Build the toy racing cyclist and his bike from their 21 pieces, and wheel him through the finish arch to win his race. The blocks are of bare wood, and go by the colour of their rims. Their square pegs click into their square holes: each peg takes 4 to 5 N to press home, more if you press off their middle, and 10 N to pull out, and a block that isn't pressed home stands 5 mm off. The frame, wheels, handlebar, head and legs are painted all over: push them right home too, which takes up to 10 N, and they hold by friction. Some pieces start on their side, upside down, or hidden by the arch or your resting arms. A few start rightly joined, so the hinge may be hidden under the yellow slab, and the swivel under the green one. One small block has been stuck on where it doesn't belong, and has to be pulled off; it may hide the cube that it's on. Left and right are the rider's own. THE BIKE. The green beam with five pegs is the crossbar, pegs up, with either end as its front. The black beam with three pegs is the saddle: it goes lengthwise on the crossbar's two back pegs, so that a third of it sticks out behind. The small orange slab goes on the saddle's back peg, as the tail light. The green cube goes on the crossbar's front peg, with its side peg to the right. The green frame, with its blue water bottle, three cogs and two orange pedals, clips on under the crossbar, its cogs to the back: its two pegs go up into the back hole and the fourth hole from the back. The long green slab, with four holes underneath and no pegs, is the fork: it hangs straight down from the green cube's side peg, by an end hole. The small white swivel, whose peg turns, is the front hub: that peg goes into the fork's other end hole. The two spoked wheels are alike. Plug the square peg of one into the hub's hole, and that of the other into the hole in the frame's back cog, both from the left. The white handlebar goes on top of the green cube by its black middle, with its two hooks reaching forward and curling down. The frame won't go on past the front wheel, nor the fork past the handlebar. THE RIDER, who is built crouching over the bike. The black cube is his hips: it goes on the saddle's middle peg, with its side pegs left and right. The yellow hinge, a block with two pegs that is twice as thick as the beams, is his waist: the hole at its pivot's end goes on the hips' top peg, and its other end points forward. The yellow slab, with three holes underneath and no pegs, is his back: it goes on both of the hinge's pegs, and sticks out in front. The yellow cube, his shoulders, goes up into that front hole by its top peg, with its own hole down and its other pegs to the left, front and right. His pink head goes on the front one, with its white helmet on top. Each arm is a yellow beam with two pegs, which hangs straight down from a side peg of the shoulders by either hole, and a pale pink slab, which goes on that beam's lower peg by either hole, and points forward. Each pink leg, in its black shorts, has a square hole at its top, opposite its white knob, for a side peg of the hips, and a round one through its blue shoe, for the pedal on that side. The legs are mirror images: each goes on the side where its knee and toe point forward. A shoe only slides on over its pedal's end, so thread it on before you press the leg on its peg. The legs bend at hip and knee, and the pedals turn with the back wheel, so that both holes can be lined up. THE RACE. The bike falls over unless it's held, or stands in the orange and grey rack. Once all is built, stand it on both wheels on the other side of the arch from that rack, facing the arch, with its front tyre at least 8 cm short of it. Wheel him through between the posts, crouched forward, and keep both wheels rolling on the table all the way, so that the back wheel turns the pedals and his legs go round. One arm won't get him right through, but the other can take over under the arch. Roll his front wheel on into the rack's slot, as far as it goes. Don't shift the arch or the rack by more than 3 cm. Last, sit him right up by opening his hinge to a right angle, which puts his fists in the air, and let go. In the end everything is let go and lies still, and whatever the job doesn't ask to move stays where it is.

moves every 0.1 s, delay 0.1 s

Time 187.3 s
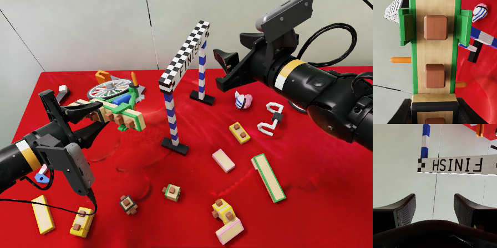C558 R516586345447532579419509442055 L455606322563523574516590458031

R497502500502498498500
R497502500502498498500
R497502500502498498500
R498502500502498498500
R498502500502499498500
R499502500
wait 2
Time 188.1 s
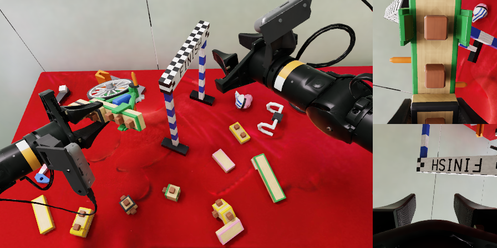C558 R515586345446531579420511441055 L455606322563523574516590459031

hold
R500500500500500500500
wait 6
R495495499504495499500 L501499500500501501490
R489490498508490498500 L502498499
R479492496516485493500 L503497499501501502490
R470496493521481488500 L503496499502501503490
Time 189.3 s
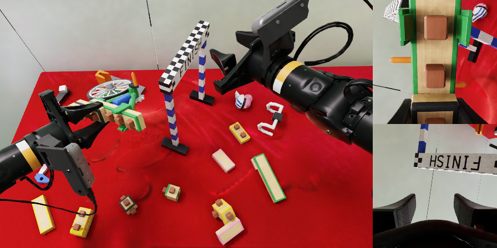C558 R513585344443527577424517438055 L455607322563523574516590458031

R464501486525477484500 L503496499502502502490
R462504480527476482500 L503496499
R461505472528474481500 L502497499
R462505466528472479500 L502497499
R463508458527471479500 L502496499
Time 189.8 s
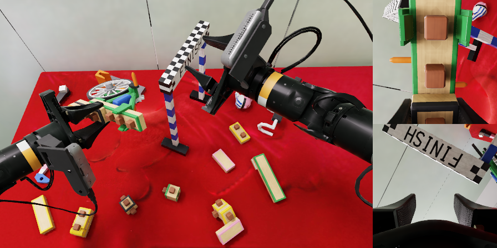C558 R499585337424516563454554430055 L455607322563524574515590459031

R466511454526470479500 L502496499
R471516452524470480500 L502497499
R476521451522471480500 L502496499
R481522457518475483500 L502496500
R486522463514479486500 L502496500
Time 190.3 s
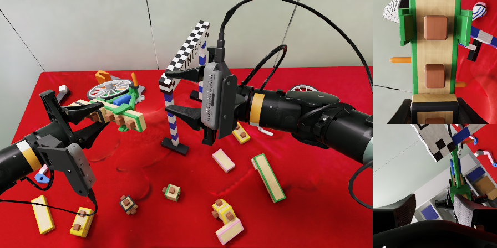C558 R487590319408522533501584445055 L455607322563524574515590459031

R488518477509486490500 L502496500
R488514486505491494500 L502497499
R489508495502496497500 L502496499
R491502499 L502497499
R494498501 L502497499
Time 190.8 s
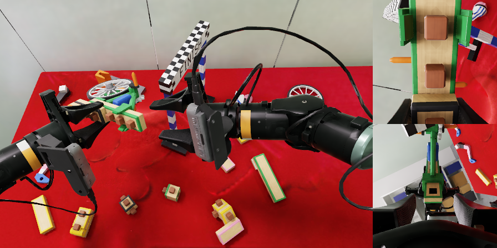C558 R482597310406530519520588457055 L455606322563524574514590459031

R497497503 L502497499
R499498504 L502497499
R500497505 L502497499
R500498504 L502497499
R500498504 L502498499
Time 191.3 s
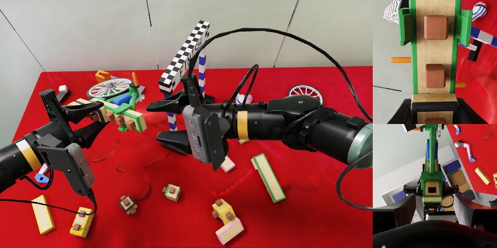C558 R482597310406530518520588457055 L455606322563524574514590459031

R500498504
R500498504
R500498504
R500498504
R500498504
R500498503
R500498503
R500498503
R500498503
R500499503
R500499502
R500499502
R500499503
R500499503
R500499502
R500499502
R500499502
R500499502
R500499502
R500499502
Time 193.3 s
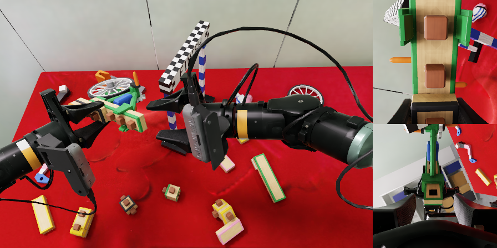C558 R482597311407530519520588457055 L455606322564523573513591460031

hold
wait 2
R497500501
R495500502
R488502504
R483503505499500501500
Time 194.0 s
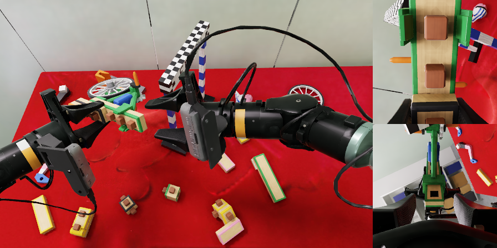C558 R481597311407530519519588457055 L455606322564523573513591460031

R480505506
R479505506
R483504505
R488502503
R494501502
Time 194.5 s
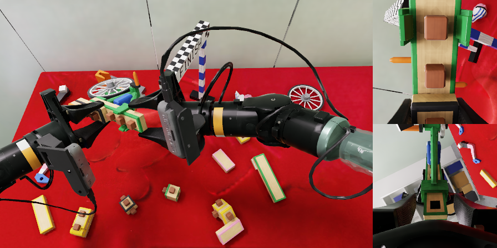C558 R473599313406530519519588456055 L455606322564523573513591460031

R498500501
hold
hold
R500499500501500500460
R500499500501500500460
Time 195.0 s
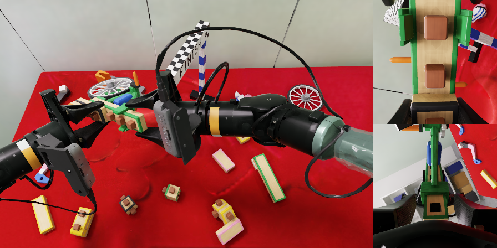C558 R472599314406530519519588456048 L455606322564523573513591460031

R500499500501500500461
R500499499500500500470
R500499499500500500470
R500499499500500500470
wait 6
L500500500500500501519
L499501500500500501519
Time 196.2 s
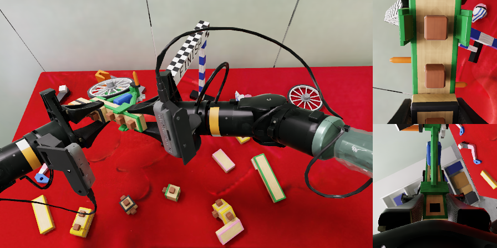C558 R472599314406530519519588456031 L455606322564523573514591460033

L499501500500500500515
R500498499 L499504501
R500497499 L498505501
R500498499 L497506502498498501500
R500497499 L494505499498498501500
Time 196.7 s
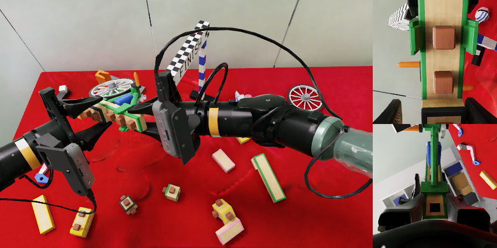C558 R472600314407531520519587455031 L456604322565521573514591461048

R500497499 L491504497
R500497499 L485502489498498501500
R500497499 L479500483497498500500
R502494503503500501490 L476499484496496499500
R504491508505501502490 L475499487495495497500
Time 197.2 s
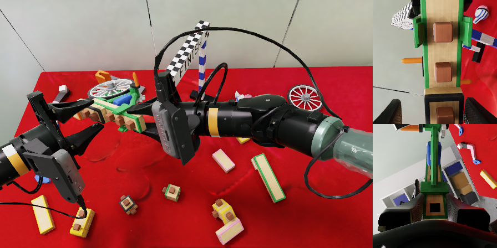C558 R472599314407530520519587455031 L452602318564521574513592463049

R508479519511502503490 L476502504492489492500
R513467529517503505490 L477503519490484488500
R518458537522504505490 L474507535486477482507
R519455537524504505490 L468510547483471478507
R518463531521503504490 L465518550479467475500
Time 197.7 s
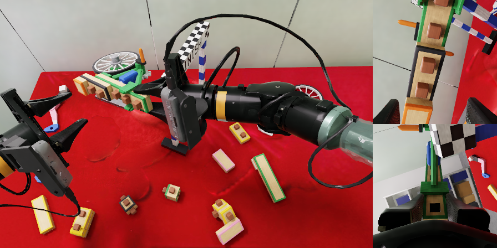C558 R476593323407524528516594470031 L444598322554518582531586460053

R515470524518501503490 L463526548476466474500
R510480515512500502490 L465536540473466473500
R505486509508499502490 L468543533471467474500
R502491505505499501490 L471548524470468474500
R500493502503498501490 L472551518470468475500
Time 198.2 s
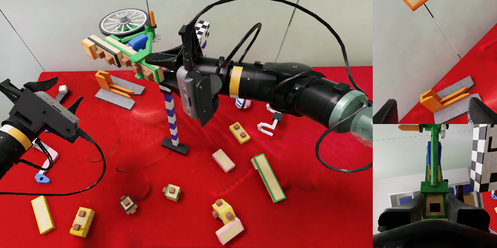C558 R481585332408517534513598486031 L432607339525530592575554462055

R500493501503498501490 L473551512471468475500
R500493500503499502490 L474550507471468475500
R500493500502499502490 L480552500469470477500
R500494500 L486556493467471478500
R500494500 L492558485465472480500
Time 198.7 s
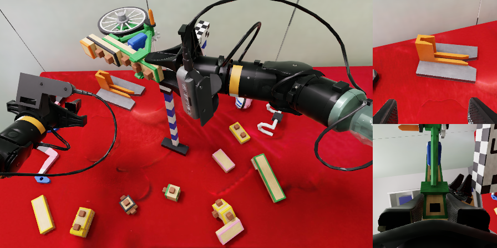C558 R480585332408517534513598487031 L423625344502561579599510490055

R500494500 L496559479464472481500
R500494500 L504554472465472481500
R500494500 L510550468466471480500
R500494500 L522543465466473477500
R500494501 L532538462467474474500
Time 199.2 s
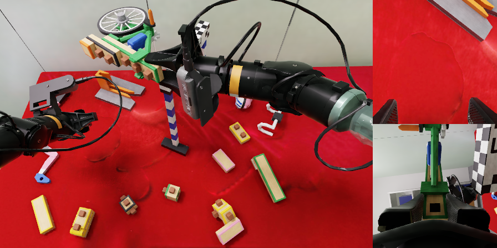C558 R480585332407517534513598487031 L425642337500586550596486525055

R501495501 L544533459466477472500
R500497501 L551530458466479472500
R500498501 L555529455464480473500
R500498501 L557529452463481474500
L558527450462481475500
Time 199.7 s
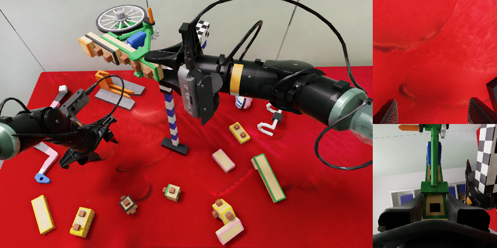C558 R480584332407516533512599488031 L444653325526595516572470562055

L559523450461481476500
L557516454462481478500
L555511457463482479500
L546506464468485483500
L538502471472487486500
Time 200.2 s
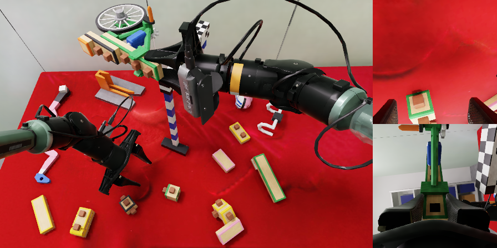C558 R480584332407515533512599488031 L467660310555582487543485589055

L525501478480492490500
L516500483485495493500
L509500487490498496500
L505501488492500497500
L502501489493501498500
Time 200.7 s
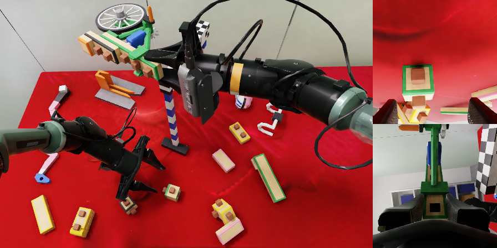C558 R480584332407515533512599488031 L476661306565573481532496595055

L501501489494501498500
L501501489494501499500
L501501489494501499500
L501501489494501499500
L501501489495501499500
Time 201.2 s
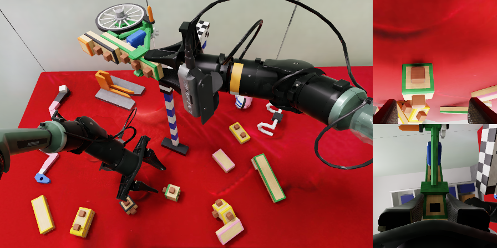C558 R480584332407515533512599488031 L476661306566573481531497595055

L501501489495501499500
L501501489495502499500
L500502489495501499500
L500501489495501499500
L500501489495501499500
L500501489495501499500
L500502489495501499500
L500501489495501499500
L500501490495501499500
L500501490495501499500
L500502490495501499500
L500502490495501499500
L500502490495501499500
L500502490495501499500
L500502491495501499500
L500502491495501499500
L500501492496501499500
L499501494497500499500
L499501494
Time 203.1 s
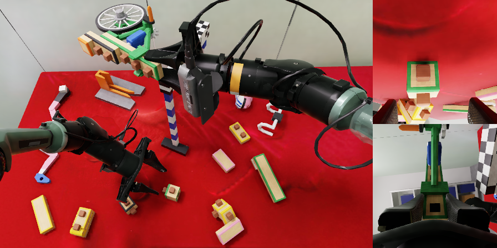C558 R480584332407515533512599488031 L476661305566572479532499595055

L499502494
L499502494
L499501495
L498502495
L498502495
L499501495
L499502494
L499502495
L498502495
L500502496
L501502497499501500500
L503507494498502500500
L506511490497503500500
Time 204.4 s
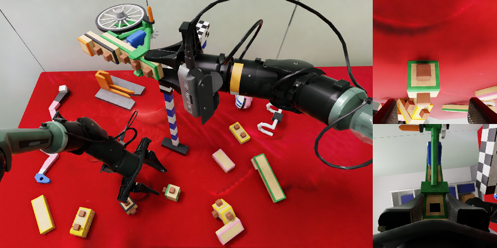C558 R480584332407515533512599488031 L477661305566572478532499595055

L510515490498503500500
L512516490
L512516491
L511516491
L508513492
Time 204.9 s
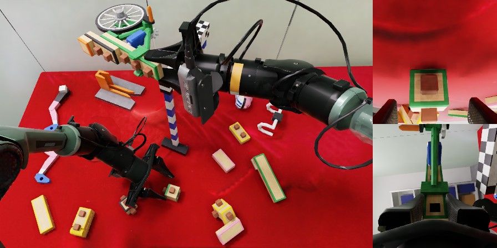C558 R480584332407515533512599488031 L482666302566571476534500594055

L505510494
L502507495
L500505495
L499503495
L499503495
